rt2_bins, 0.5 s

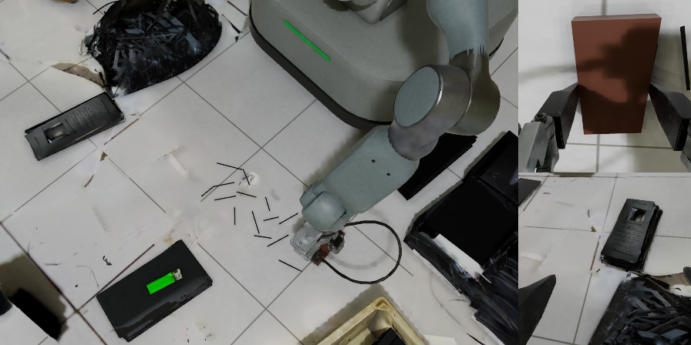R 299 -330 233, 78 23 -58, 27 -96 -2, 101. L 306 353 16, -18 -1 -98, 11 -99 -1, 56. Camera 787 575 1288, -34 -32 -88, -73 68 4

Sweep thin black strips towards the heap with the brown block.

0 128 128 128 128 128 128 0 135 82 127 130 108 134 118
